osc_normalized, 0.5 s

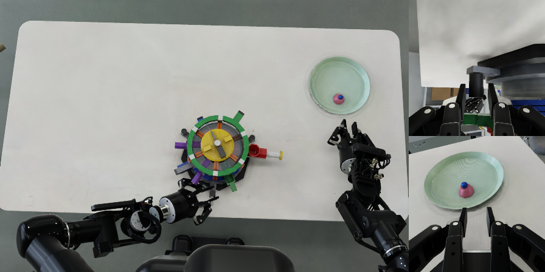R 475 -381 57, 85 -8 -52, -17 -98 -13, 30. L 253 14 48, 36 -73 -58, 90 44 0, 30. Camera 140 29 1358, 21 1 -98, 5 -100 0

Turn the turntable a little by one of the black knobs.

[0.217, 0.065, -0.009, -0.148, -0.095, -0.031, 0.32, 0.000, 0.000, 0.000, 0.000, 0.000, 0.000, 0.31]
